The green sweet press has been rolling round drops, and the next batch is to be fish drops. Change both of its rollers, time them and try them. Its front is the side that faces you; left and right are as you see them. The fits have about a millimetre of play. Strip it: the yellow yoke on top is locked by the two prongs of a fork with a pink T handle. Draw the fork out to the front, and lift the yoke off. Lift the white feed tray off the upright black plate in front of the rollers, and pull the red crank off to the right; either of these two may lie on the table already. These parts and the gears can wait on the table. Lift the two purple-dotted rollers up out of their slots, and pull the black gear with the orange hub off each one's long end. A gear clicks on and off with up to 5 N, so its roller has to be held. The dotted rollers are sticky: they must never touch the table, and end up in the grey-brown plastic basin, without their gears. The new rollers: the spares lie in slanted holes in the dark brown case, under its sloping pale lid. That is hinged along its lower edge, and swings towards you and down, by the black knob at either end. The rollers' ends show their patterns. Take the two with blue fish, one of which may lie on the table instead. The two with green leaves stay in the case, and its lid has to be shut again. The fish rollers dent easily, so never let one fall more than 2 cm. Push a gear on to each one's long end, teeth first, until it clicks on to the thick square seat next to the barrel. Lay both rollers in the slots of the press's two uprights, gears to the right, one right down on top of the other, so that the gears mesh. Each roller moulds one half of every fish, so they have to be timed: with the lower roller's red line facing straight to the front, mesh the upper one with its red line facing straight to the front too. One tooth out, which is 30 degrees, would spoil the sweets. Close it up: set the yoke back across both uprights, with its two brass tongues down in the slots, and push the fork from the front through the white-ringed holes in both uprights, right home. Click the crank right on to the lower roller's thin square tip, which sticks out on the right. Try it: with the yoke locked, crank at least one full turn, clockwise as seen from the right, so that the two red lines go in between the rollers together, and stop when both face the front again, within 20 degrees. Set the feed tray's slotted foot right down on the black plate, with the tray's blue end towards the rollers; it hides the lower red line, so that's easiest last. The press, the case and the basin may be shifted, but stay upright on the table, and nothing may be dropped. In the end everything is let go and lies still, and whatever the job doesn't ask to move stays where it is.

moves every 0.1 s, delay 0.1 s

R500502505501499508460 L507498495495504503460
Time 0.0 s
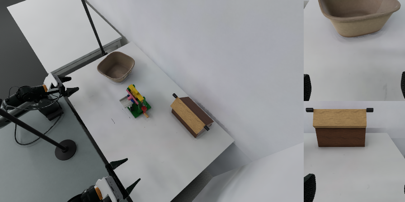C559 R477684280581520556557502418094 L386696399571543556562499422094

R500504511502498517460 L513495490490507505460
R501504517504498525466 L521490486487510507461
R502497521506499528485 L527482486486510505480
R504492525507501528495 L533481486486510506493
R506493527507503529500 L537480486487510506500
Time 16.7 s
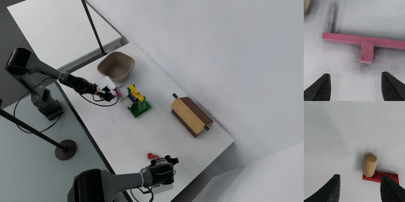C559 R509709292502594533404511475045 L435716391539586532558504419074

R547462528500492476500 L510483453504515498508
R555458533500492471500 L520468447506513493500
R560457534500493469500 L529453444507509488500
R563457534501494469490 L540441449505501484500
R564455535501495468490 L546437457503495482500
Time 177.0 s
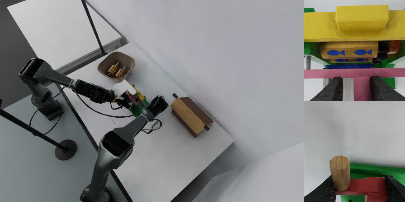C559 R495708360484592535423510437051 L467696372542583538564503423030

L510497501499502498500
L506497497498502498500
L506496497498501497500
L506496497498501497500
L506496497498501497500
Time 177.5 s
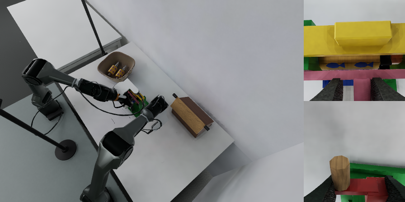C559 R495708360484592535423510437051 L469696373542583538564503423030

L505496497498501497500
L504496498
L503497499
L502497500
L502497500
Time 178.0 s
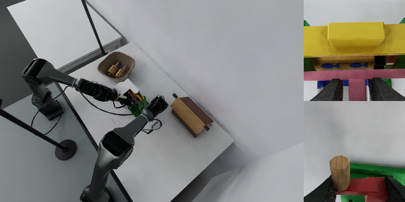C559 R495708360484592535423510437051 L469696372543583536563501422030

L502497500
L501497501
L501497501
L501497501
L501497501
L501498501
L501498500
L501498500
L501498501
L501498500
L501498500
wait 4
L499499499
L497499497
L497500497501500500480
L497500498501500500480
L497501498501500501489
L497502498
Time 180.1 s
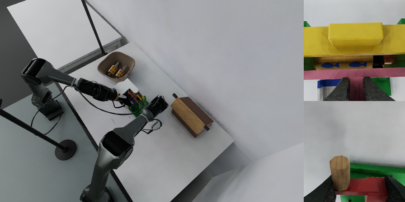C559 R495708360484592535423510437051 L469695372544583535563500422014

L497502498
L497501498
L497501498501500501506
L497502499
L497501500
L497501500
L497501500
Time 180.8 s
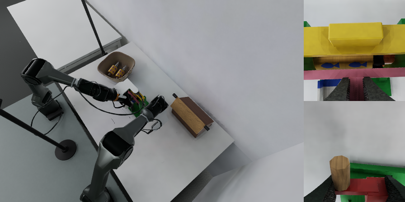C559 R495708360484592535423510437051 L469695372544582536563500422014

L497501500
L498501500
L498501500
L498501500
L498501500
L498501500
hold
R499501504500500501490
R498502508501500502490
R495502509
R494502508
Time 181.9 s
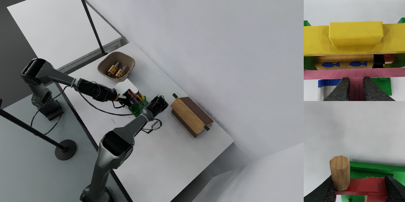C559 R495708361483592536423510437051 L469695372544582536563500422014

R496501507
R500501507
R501502506
R500503504
R498503502
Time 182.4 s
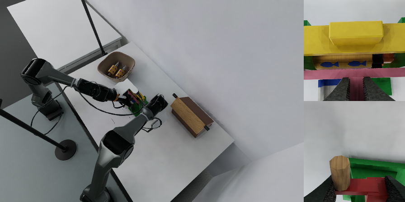C559 R495708362483592536423511437051 L469695372544582536563500422014

R496503500
R496504501
R496504501
R499503503
R500502504
R499501504
R498501504
R499500503
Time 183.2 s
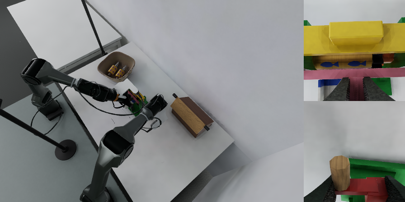C559 R494709362483592536423510437051 L469695372544582536563500422014

R499500503
R500500503
R500500503
R499500503
R499500502
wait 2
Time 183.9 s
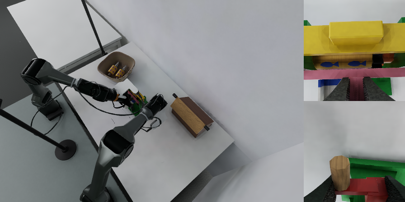C559 R494709363483592536422510438051 L469695372544582536563500422014

hold
hold
hold
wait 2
R499500502498500503490
R497500504495500506490
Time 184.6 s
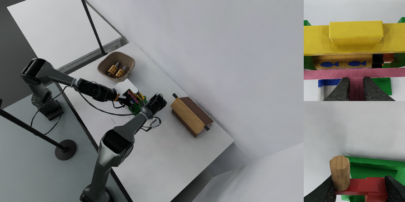C559 R493709364482592536423509437051 L469695372544582536563500422014

R497499504500500500490
R497498504507501492490
R498498504504501495490
R497499505499499501490
R494499508498499502490
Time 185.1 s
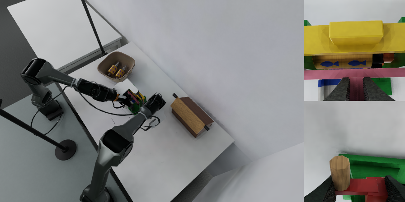C559 R492709365482592536422509438051 L469695372544582536563500422014

R492498511500500500490
R493498509
R493498508
R494498508
R494499508
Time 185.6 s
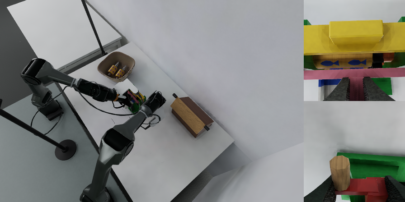C559 R492709365482592534422507438051 L469695372544582536563501423014

R497499504
R501500500
hold
hold
hold
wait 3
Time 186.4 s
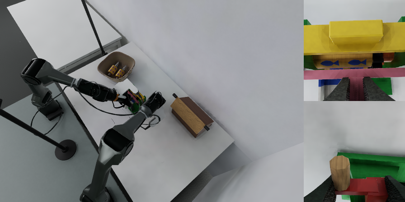C559 R492709365482592535422508438051 L469695372544582536563501423014

hold
hold
R500500500500500500516
R500500500500500500516
R500500499500500500511
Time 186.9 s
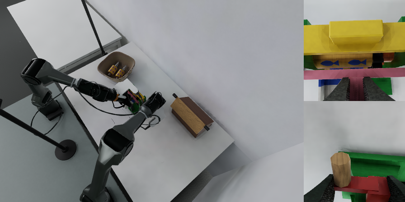C559 R491709367482591537422509438065 L469695372544582536563501423014

R501501496
R502501495
R502501496
R508501489
R513501482
R515501484499500498500
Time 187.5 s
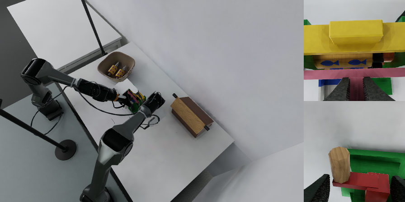C559 R492709365482591536422509438065 L469695372544582536563501423014

R513501489501500497500
R511503498505499492500
R512503503508499488500
R515504508511500484500
R516503510513500483500
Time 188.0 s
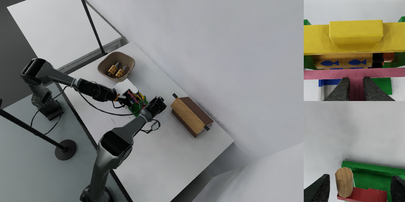C559 R496710362489591540423518438065 L469695372544582536563501423014

R511501509510500487500
R506499508506500493500
R503498506503500496500
R502498505
R502499504501499498460
